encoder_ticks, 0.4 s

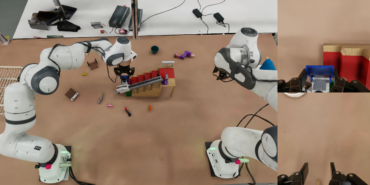R joints -12 -26 16 -144 8 119 82, 403 -484 286, 0 0 -100, -99 -12 1, 48. L joints -13 46 -36 -88 28 118 -56, 518 86 98, -7 4 -100, -1 -100 -4, 56. Camera -157 -10 1206, 44 0 -90, -2 -100 -1
1914,1754,2230,406,2141,3403,2982,48,1896,2570,1635,1046,2370,3396,1414,56

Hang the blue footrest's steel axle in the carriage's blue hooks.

1914,1754,2230,406,2141,3403,2982,48,1874,2726,1620,1310,2293,3178,1526,16
